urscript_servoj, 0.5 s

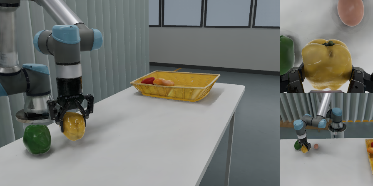R joints 104 -106 -105 -59 90 193, 567 -1 55, 0 0 -100, 0 100 0, 69. Camera 1364 -224 393, -83 49 -27, 51 86 0
servoj([1.8087, -1.8487, -1.8390, -1.0297, 1.5633, 3.3746])
rq_move(56)

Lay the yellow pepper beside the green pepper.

servoj([1.8064, -1.8701, -1.8612, -0.9874, 1.5630, 3.3726])
rq_move(171)
